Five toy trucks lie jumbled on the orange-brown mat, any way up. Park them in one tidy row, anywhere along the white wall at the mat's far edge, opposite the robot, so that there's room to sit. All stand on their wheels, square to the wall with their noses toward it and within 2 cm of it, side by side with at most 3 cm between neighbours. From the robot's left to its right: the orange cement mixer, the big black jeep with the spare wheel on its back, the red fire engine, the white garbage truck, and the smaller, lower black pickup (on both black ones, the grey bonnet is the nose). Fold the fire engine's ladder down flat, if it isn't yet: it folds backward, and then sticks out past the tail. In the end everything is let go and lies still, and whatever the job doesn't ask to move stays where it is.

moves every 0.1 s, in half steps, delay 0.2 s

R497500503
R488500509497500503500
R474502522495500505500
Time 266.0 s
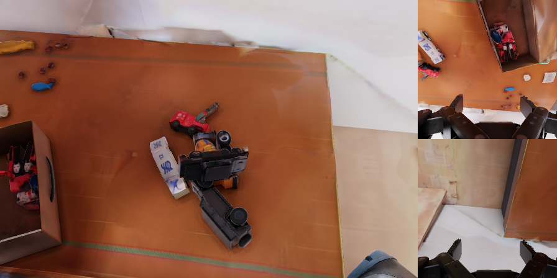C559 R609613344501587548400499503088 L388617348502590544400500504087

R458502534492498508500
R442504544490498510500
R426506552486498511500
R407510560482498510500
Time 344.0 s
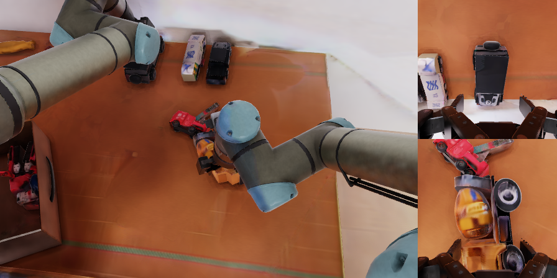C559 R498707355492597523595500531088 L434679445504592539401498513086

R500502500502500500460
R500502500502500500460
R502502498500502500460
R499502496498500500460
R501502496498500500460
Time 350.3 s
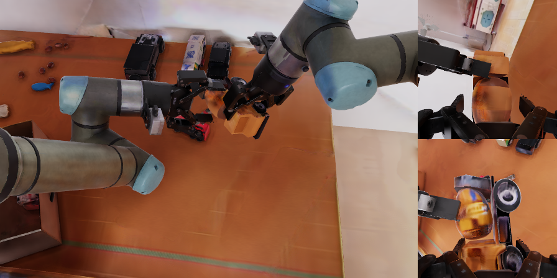C559 R507664364457590498584541536078 L497662372592536518469592475086

L507502503
L507502503
L506504501
L506504501
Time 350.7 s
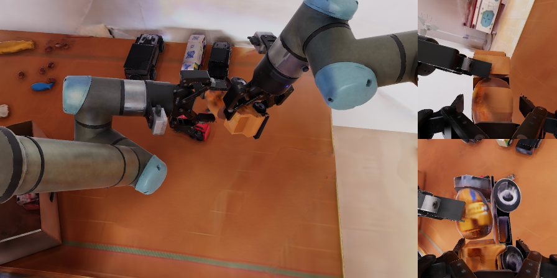C559 R507664364457590498584541536078 L498663372592536518469592475086

L506502501
L504502501
L504502501
L505504503
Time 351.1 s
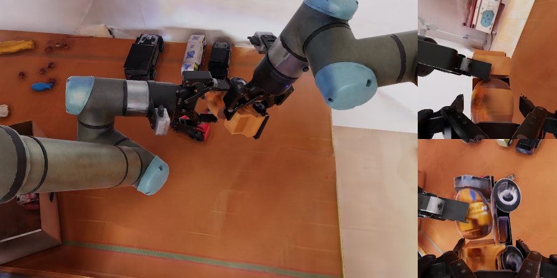C559 R507664364457590498584541536078 L499663372592536518469592475086

L507502503
L504502501
L506502501
L504502501
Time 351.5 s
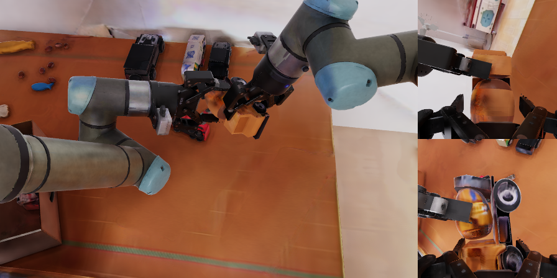C559 R507664364457590498584541536078 L500664373592536518469592475086

L507502503
L502502502
hold
hold
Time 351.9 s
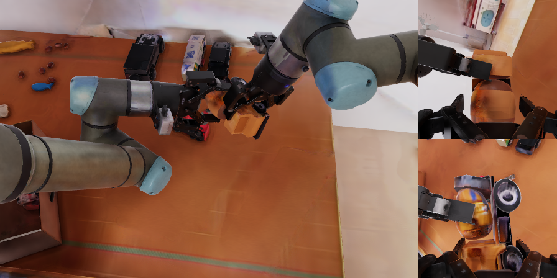C559 R507664364457590498584541536078 L501664373592536518469592475086

hold
L500502500500500502460
L500500500500500502460
L500500500500500500460
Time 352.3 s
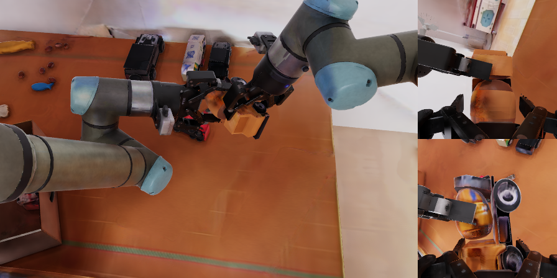C559 R507664364457590498584541536078 L501664373592536518469592475085

L500498500500500498460
L500498498500502498460
L500498500500502500460
L500498500500500500460
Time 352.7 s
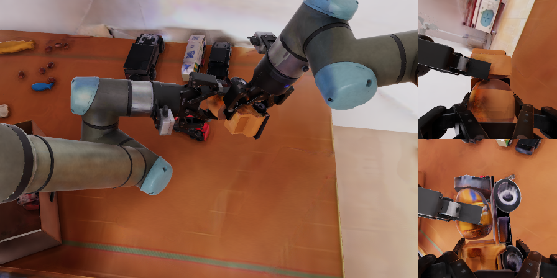C559 R507664364457590498584540536078 L501664373591536518469591475065

hold
hold
hold
hold
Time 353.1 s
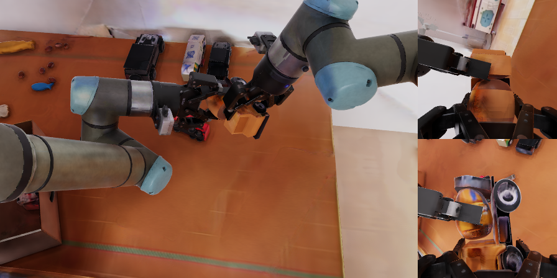C559 R507664364457590498584540536078 L501664373591537518468591475065

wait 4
R500502500498500500514
R500502500498500500510
R500502500498500500510
R500502500500500500508
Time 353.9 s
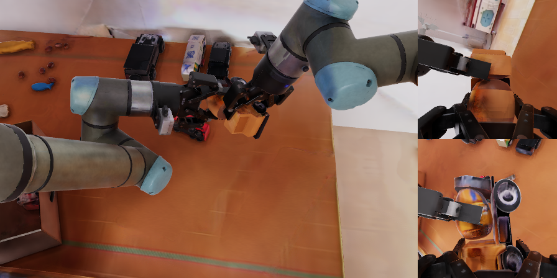C559 R507664364457590498584541536079 L501664373591536518469591475065

hold
hold
hold
hold
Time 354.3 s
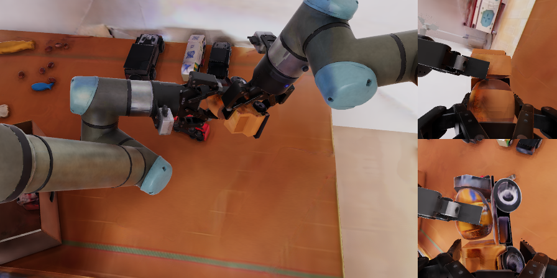C559 R507664364457590498584541536088 L501664373592536518469592475065

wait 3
R515470501
R529440502
R540414505
R538412506
R538412504
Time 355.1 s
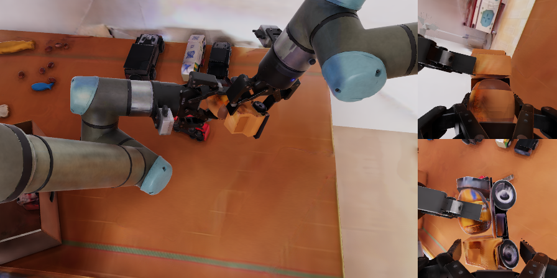C559 R510658364457590497584541536088 L501664373591536518469591475065

R540412503
R525442503
R511472504
R498496500
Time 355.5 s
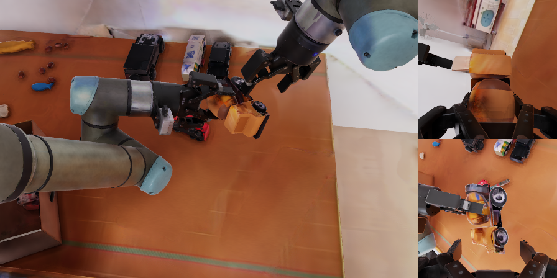C559 R517644365457590497584541536088 L501664373591536518469591475065

R500496500
R500496500
R500496500
hold
hold
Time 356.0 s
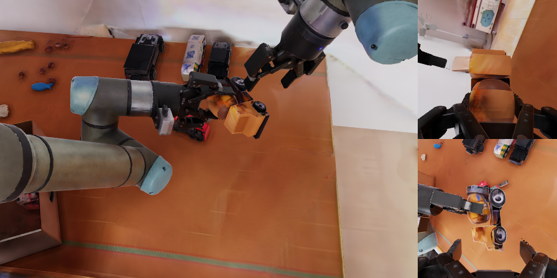C559 R518642365457590498584541536088 L501664373591536518469591475065

L501502504
L498504519494494501490
L495508540484488504490
L490512564475478506490
L485516581467472507490
L477520597459466507490
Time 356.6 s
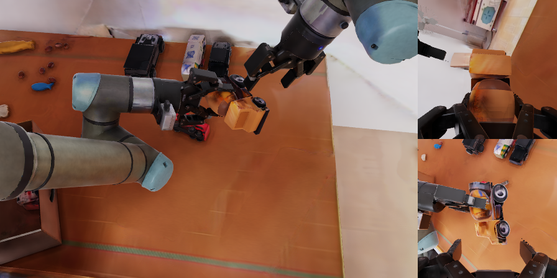C559 R518642365457590498584541536088 L501665377590539520469589468065

L467524610453460509490
L457526620450454507490
L447526627446446508490
L435526629444442506490
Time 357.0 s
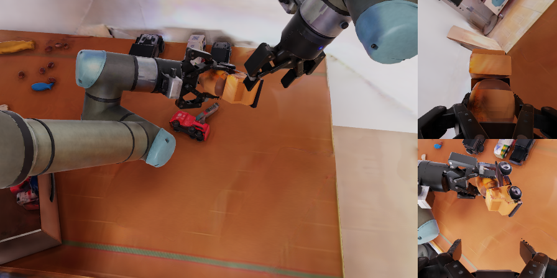C559 R518642365457590498584541536088 L496669395582550527475575439065

L422524628442436507490
L409522623444434506490
L397518617444430508490
L385514608446426508490
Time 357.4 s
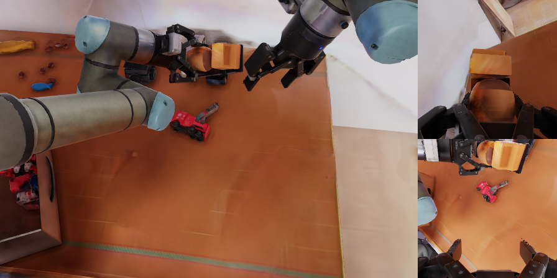C559 R518642365457590498584541536088 L484674419568565535501547412064

L376510598448424508490
L369506585452424507490
L367500573454424506490
L365496557459426507490
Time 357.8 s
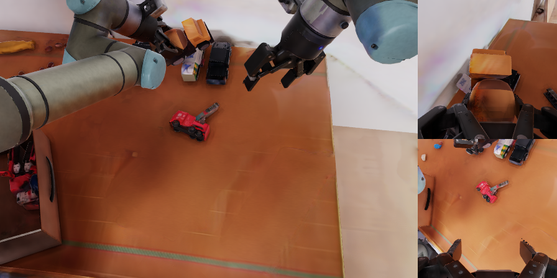C559 R518642365457590498584541536088 L463677438546580537542517411064

L365490547463428508490
L368486534469432509490
L376482524474436510490
L386482513476442510490
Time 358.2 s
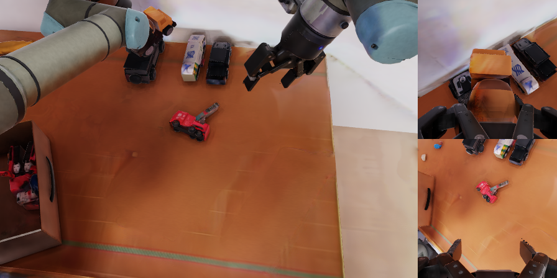C559 R518642365457590498584541536088 L439676448525591531578500437064

L399480508479450509490
L411482504483458508490
L428484500489466507490
L446488498491474506490
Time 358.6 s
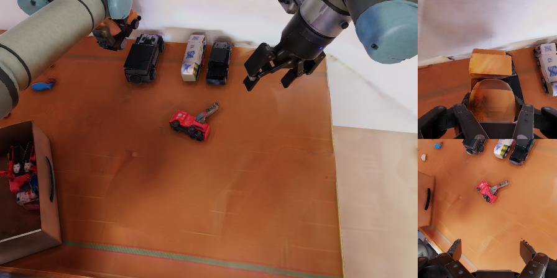C559 R518642365457590498584541536088 L419673450510597523595498469064

L467492499495484503490
L486496501498492500490
L496500501
hold
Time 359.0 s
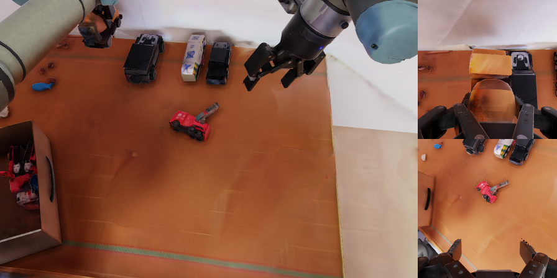C559 R518642365457590498584541536088 L410671450503598519599500483064

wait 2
L498506502
L499512504
L499520506
L501520504
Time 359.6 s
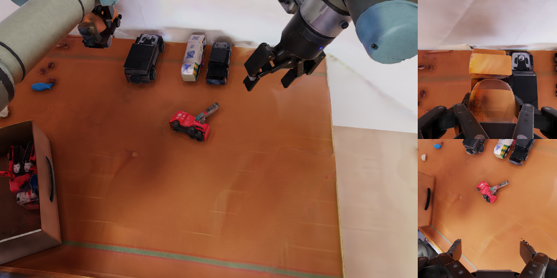C559 R518642365457590498584541536088 L410671451503598520599500484064

L501520506
L501520506
L502524508
L501518506
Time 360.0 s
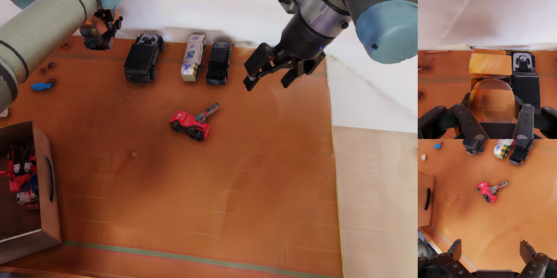C559 R518642365457590498584541536088 L410674451503598520599500484064

L501520504
L501520504
L501524506
L501518506
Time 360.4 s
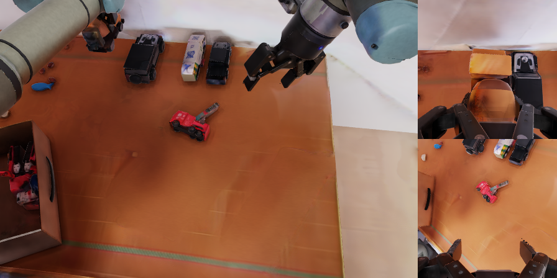C559 R518642365457590498584541536088 L410677453504598520599500484064

L501518504
L499520506
L499524506
L501520506
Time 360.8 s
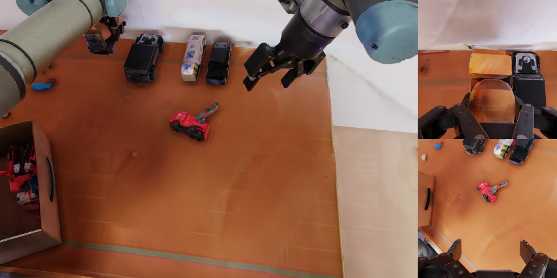C559 R518642365457590498584541536088 L410681453503598520599500484064

L501516506
L501520506
L502522508
L501518506
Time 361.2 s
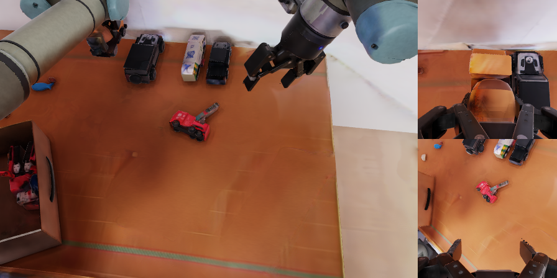C559 R518642365457590498584541536088 L410684454503598520599500484064

L501518506
L501518506
L501524506
L501518506
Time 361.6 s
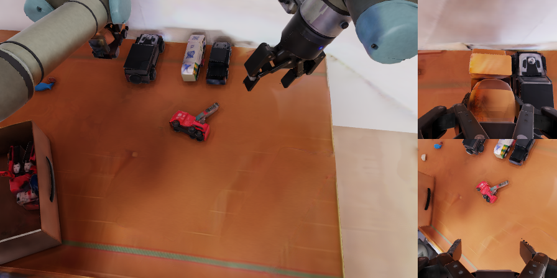C559 R518642365457590498584541536088 L410687455503598520599500484064

L501518506
L501520506
L502522508
L501518506
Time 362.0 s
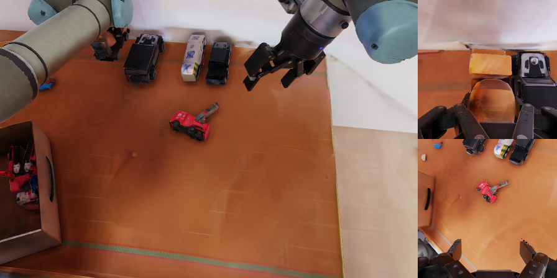C559 R518642365457590498584541536088 L410690456503598520599500484064

L499516506
L499516506
L499520506
L501518506
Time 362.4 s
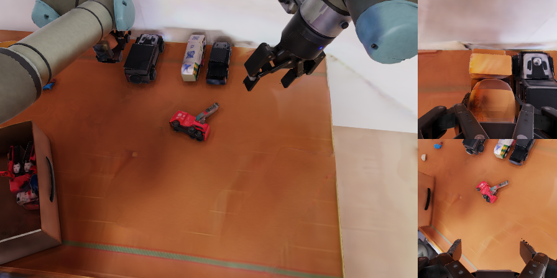C559 R518642365457590498584541536088 L411694457503598520599500484064

L501516506
L501516506
L501514506
L501512504
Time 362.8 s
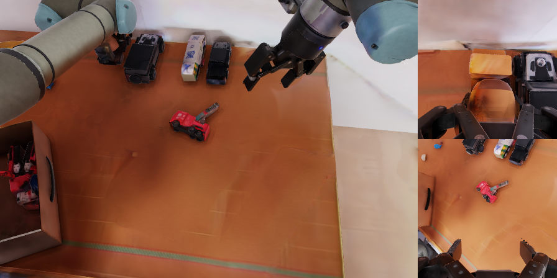C559 R518642365457590498584541536088 L411697458503598520599500484064

L501510504
L501510504
L501510504
L501508504
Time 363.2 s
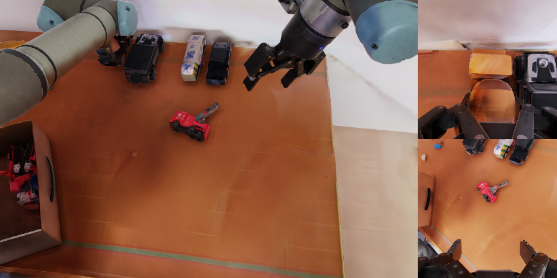C559 R518642365457590498584541536088 L411698459503598520599500484064

L500508502
L500508502
L500508502
L500508502
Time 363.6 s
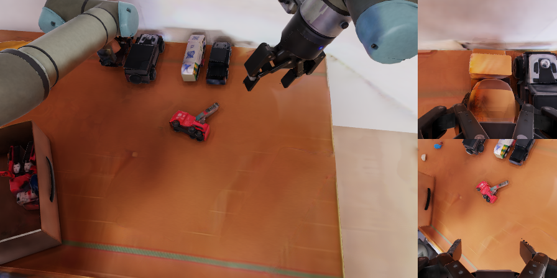C559 R518642365457590498584541536088 L411700459503598520599500484064

L500508502
L500506502
L500506502
L500508502
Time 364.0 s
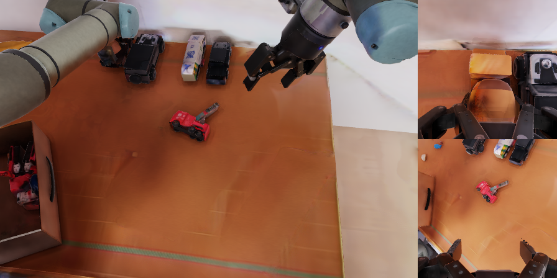C559 R518642365457590498584541536088 L411701460503598520599500484064

L500508502
L501508504
L501506504
L501506504
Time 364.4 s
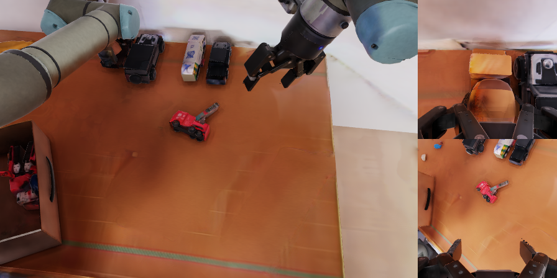C559 R518642365457590498584541536088 L411702460503598520599500484064

hold
hold
hold
hold
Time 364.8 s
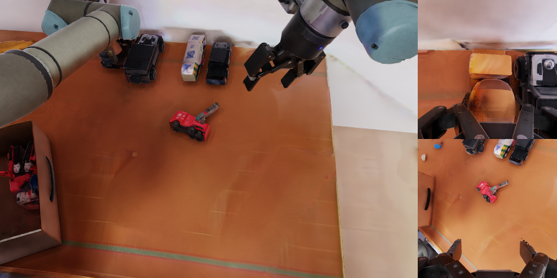C559 R518642365457590498584541536088 L411702460503598520599500484064

L500502500500500500514
L500500500500500500509
L500500500500500500509
hold
hold
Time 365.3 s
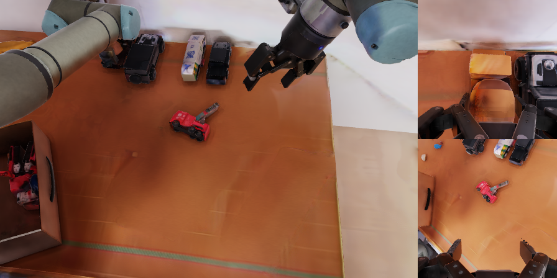C559 R518642365457590498584541536088 L411702460504598520599500484072

hold
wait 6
L498464492
L497428486
L497398486
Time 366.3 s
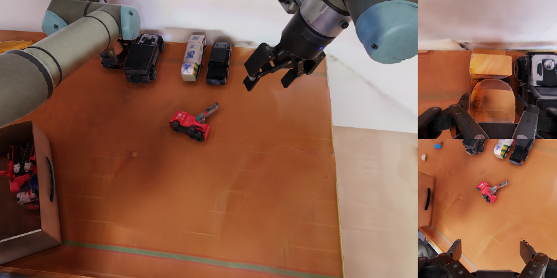C559 R518642365457590498584541536088 L411702460503598519599500484073

L498396492
L499396494
L499394496
L500432498
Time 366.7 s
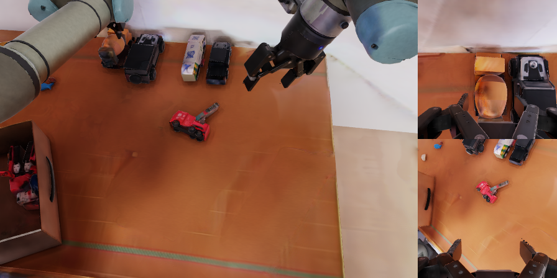C559 R518642365457590498584541536088 L411686458503598519599500484073

L500468500
hold
hold
hold
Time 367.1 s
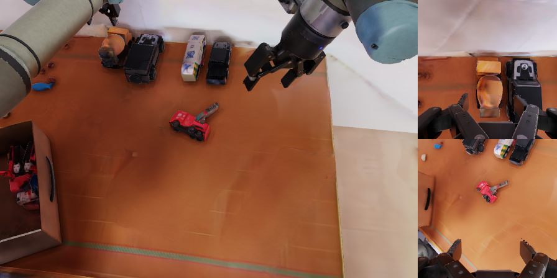C559 R518642365457590498584541536088 L411676458503598519599500484073

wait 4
R494506508500498498500
R479524527503488493500
R457550553507476484500
R429582575511464477500
R403608587514456472500
R379634591516450472500
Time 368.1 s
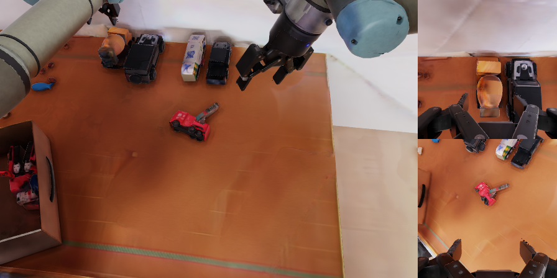C559 R513647371463593497582534545088 L411675458504598520599500484073

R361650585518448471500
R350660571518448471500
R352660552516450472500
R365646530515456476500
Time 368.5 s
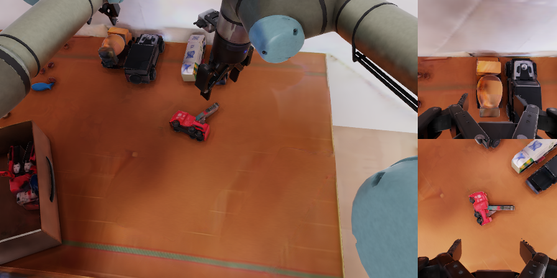C559 R491671387481598498569514571088 L411675458504598520599500484073

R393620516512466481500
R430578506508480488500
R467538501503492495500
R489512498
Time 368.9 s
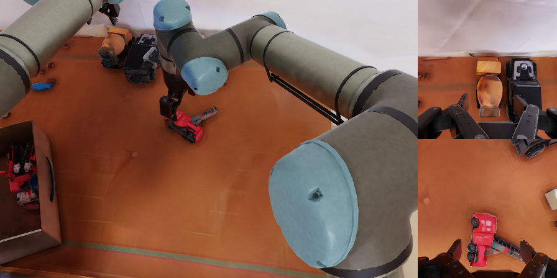C559 R469695393495600505549498587088 L411675458504598520599500484073

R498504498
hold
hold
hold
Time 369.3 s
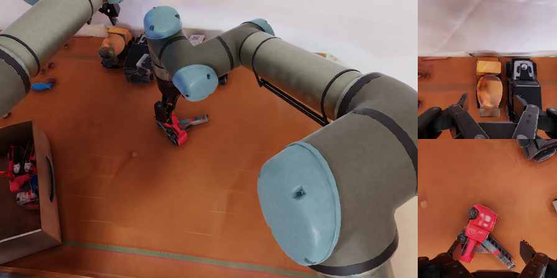C559 R466698393496600506547497588088 L411675458504598520599500484073

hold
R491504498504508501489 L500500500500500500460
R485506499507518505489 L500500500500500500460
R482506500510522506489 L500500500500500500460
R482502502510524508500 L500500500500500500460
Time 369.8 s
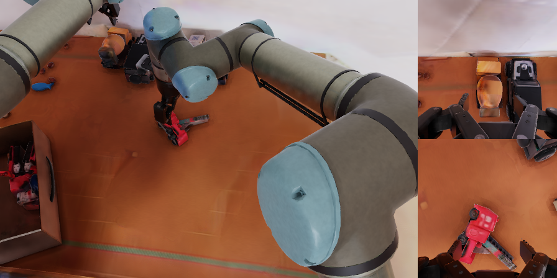C559 R465699393496600507550496587083 L411675458504598520599500484064

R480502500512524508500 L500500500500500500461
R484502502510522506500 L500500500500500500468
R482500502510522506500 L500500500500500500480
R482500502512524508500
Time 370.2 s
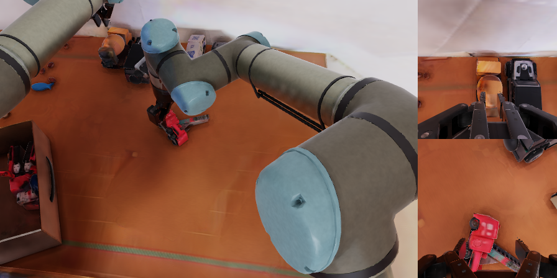C559 R462701393493599514562493578077 L411675458504598520599500484012

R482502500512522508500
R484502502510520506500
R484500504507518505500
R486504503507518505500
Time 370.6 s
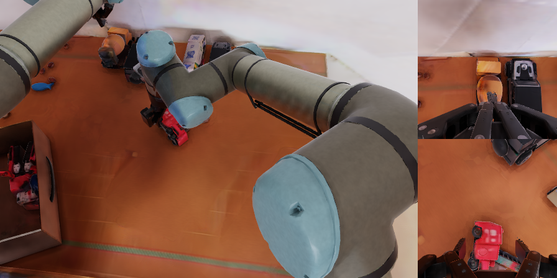C559 R459701393492597521573492568077 L411675458504598520599500484000

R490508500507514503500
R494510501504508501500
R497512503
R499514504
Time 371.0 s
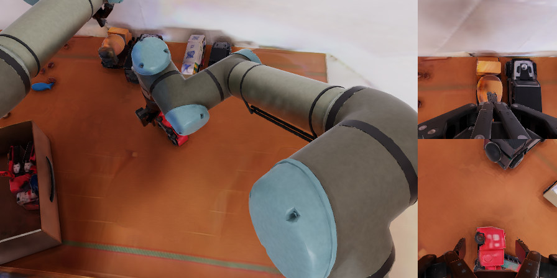C559 R457702394492596526579491560077 L411675458504598520599500484000

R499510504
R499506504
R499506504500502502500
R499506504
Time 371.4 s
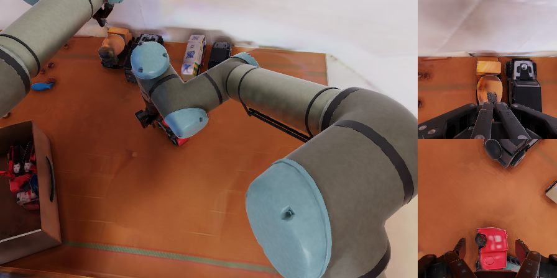C559 R456704394492596526580490560077 L411675458504598520599500484000

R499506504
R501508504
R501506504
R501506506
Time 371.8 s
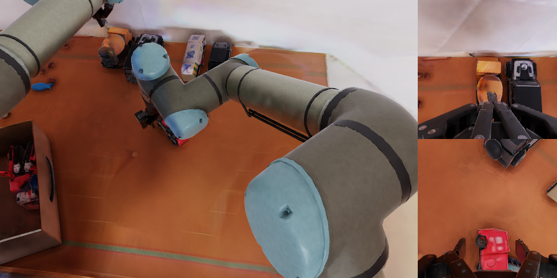C559 R456705394491596527580491559077 L411675458504598520599500484000

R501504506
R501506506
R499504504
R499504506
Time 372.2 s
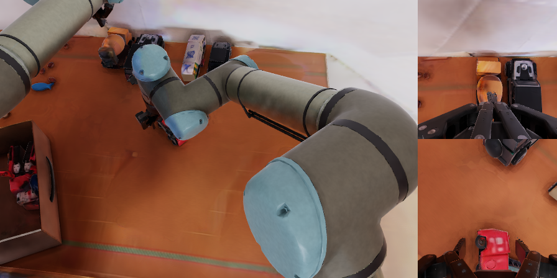C559 R456706394491596526580491559077 L411675458504598520599500484000

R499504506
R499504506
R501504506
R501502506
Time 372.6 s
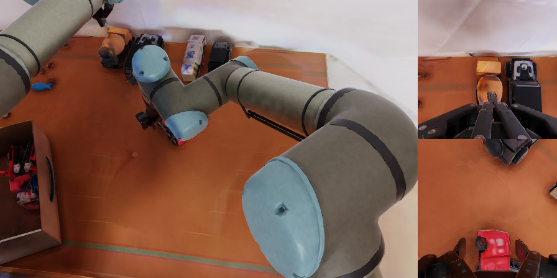C559 R456707394491596526580491559077 L411675458504598520599500484000

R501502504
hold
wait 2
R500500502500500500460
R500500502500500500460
